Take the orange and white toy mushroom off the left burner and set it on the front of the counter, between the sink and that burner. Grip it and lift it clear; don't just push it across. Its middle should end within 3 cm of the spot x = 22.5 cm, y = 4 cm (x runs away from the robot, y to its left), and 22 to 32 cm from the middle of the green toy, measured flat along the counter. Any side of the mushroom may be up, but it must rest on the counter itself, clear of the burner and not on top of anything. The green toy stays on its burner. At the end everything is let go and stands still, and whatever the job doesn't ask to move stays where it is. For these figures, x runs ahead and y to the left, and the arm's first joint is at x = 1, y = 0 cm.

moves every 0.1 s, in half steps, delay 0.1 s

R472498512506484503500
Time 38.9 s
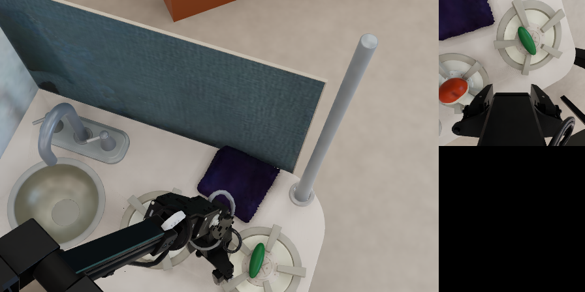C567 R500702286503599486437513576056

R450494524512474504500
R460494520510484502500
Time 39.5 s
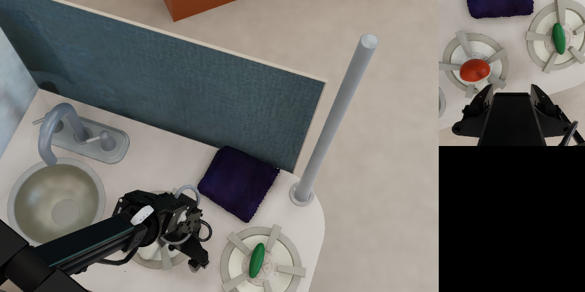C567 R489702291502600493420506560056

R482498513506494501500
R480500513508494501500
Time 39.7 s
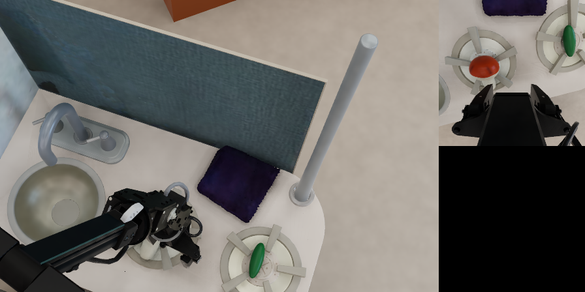C567 R486702292502600494418505557056

R478502513508492503500
R482502509506494503500
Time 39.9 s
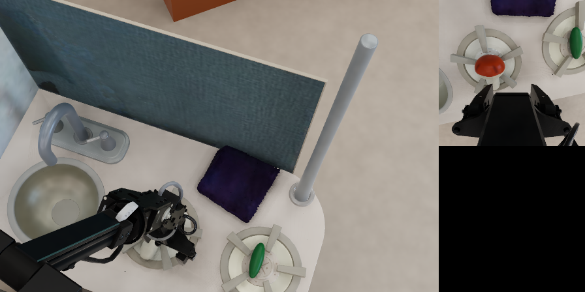C567 R484703293501600496416503554056

R488500510506498501500
R486500510504496501500
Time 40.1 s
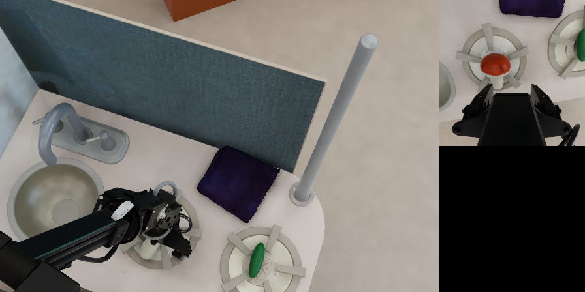C567 R482703294500600498414502551056

R486500510504496501500
R487500508506498501500
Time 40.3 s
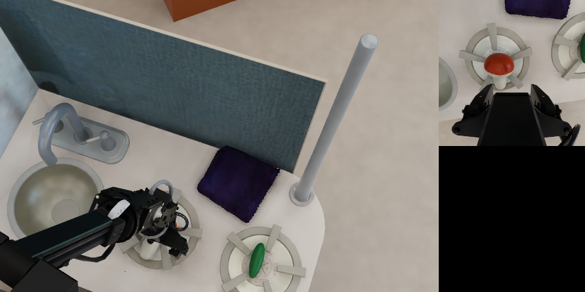C567 R481704294500600498412501548056

R491500507
R497498504
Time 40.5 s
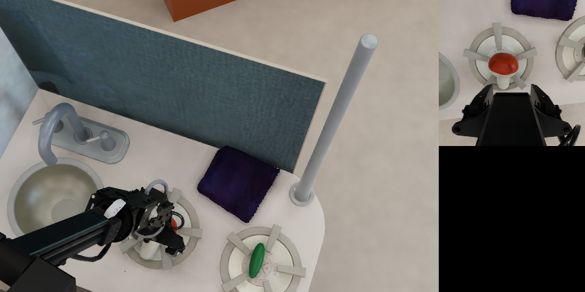C567 R480704295500600499411500546056

R499496504
hold
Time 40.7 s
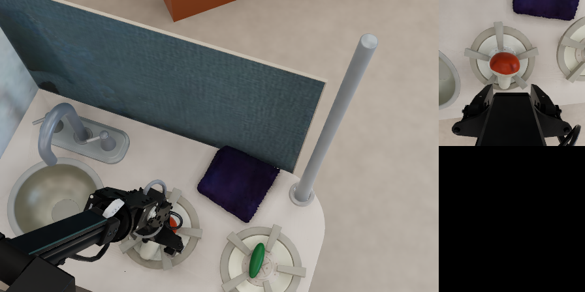C567 R479704295500600499411500546056

hold
hold
hold
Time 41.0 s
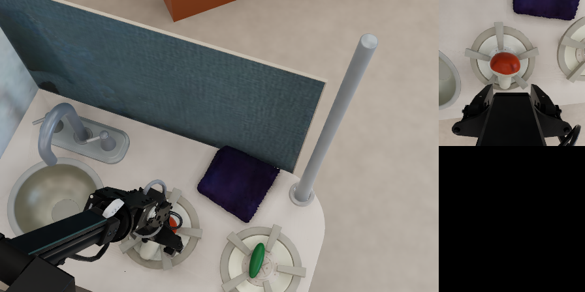C567 R479704295500600500411500547056

hold
hold
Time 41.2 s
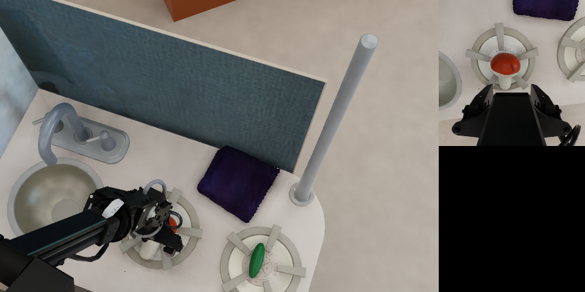C567 R479704295500600500412500547056

hold
R493528509
R485556518
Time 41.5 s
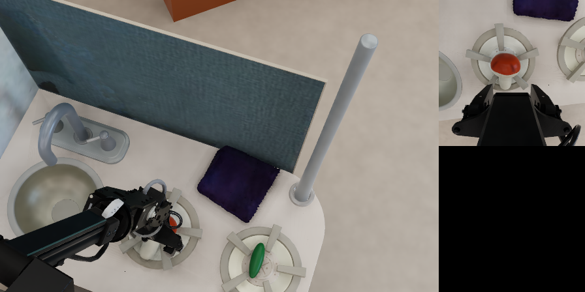C567 R479704296501600502412500547056

R484548512
R489540502495498503500
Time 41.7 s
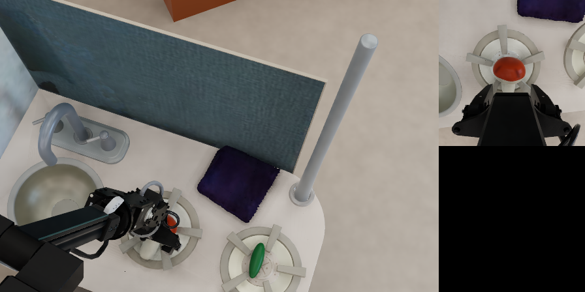C567 R477709296500600501412500547056

R499538506
R501536504
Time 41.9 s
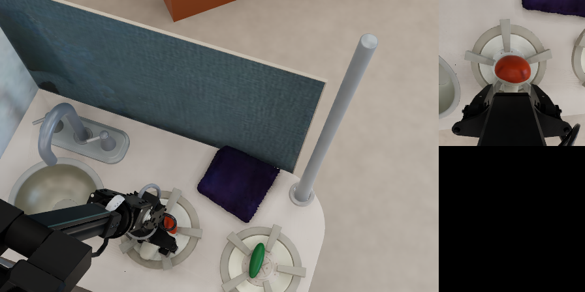C567 R477711296500600501411499547056

R500526502
R501514504500500500460
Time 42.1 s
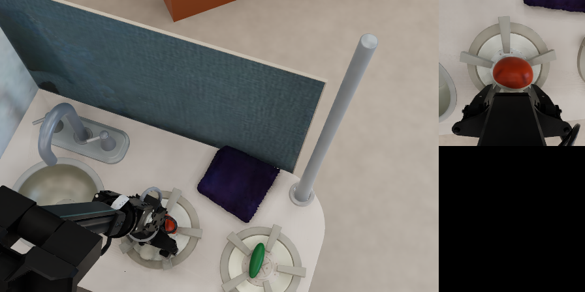C567 R476715296499600500412499547056

R501506506500500500460
R501504506500500500460
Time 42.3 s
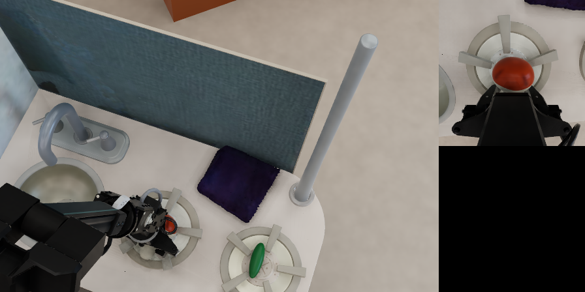C567 R476716296499600500412499547034

R501504504500500500476
R501504504500500500478
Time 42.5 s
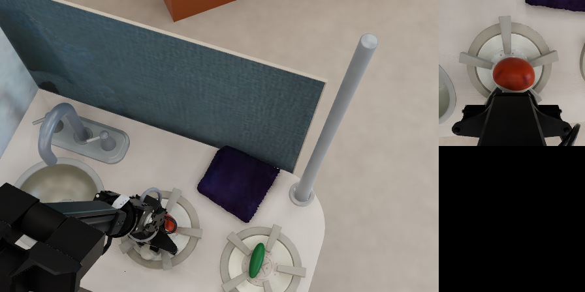C567 R476716296499600500412499547024

R501504504500500500478
R502502502500500500478
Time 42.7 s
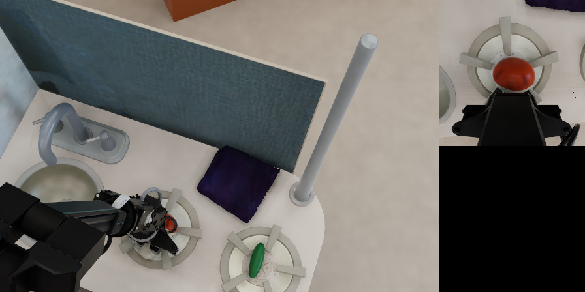C567 R476716297499600501412499547023

R502476500
R500450500
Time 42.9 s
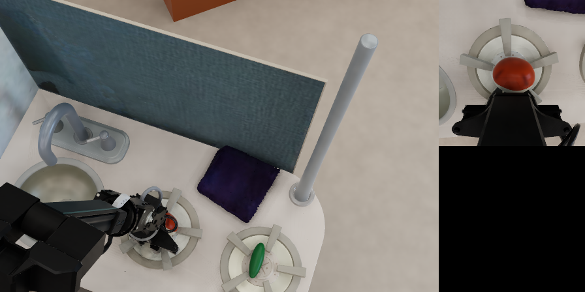C567 R476716297499600501412499547023

R494440497
R490440496
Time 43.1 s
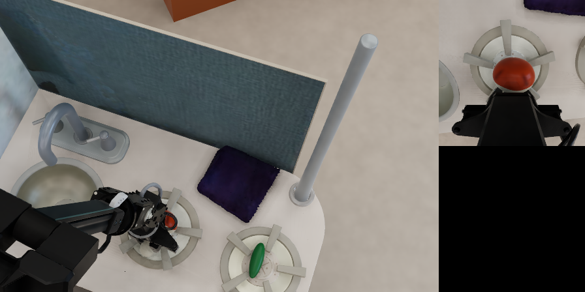C567 R477712298499600501412499547023

R490464496
R493486493
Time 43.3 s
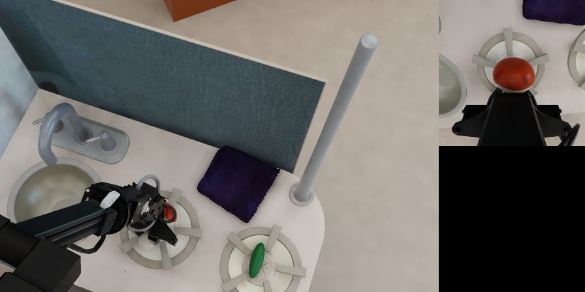C567 R477707299500600503412499547023

R495496491
R495496491
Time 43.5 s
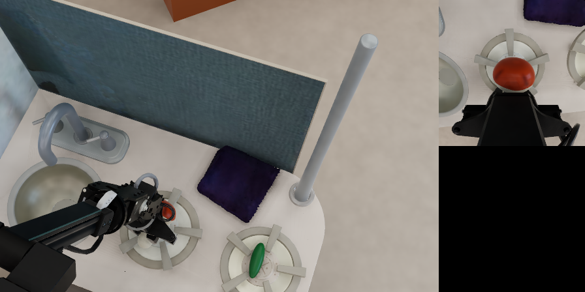C567 R476706299500600503412499547023

R495496491
R495496491
R497498495
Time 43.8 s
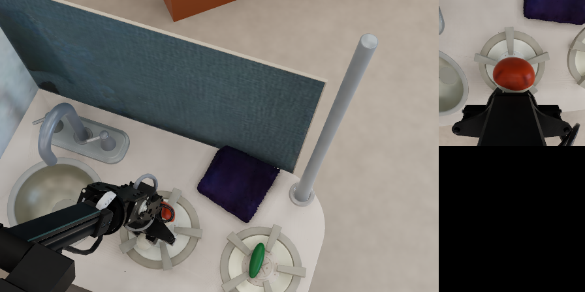C567 R476706298500600502412499547023

R499498496
hold
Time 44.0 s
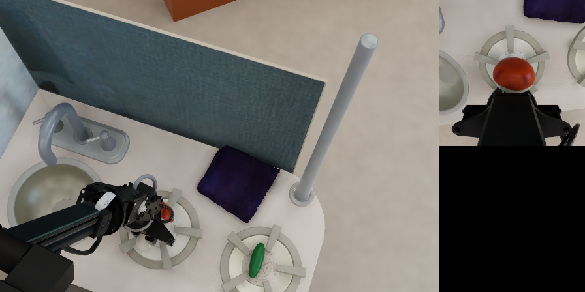C567 R476706298500600502412499547023

hold
hold
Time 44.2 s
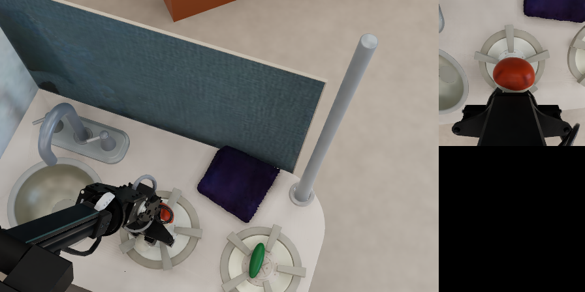C567 R476706298500600502412499547023

hold
R473498490496484501490
R445496479491470503490
R429500475489464502490
